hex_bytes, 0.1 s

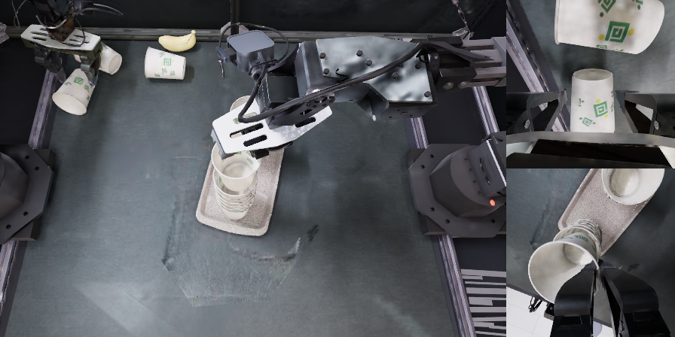R 25 470 235, -21 97 15, 89 12 44, 1. L -365 667 499, -3 99 -13, 98 0 -19, 62. Camera 711, 4 92 40, 100 -5 0

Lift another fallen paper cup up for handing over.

7ED801847800800800FFF80F7FE82E806813800000
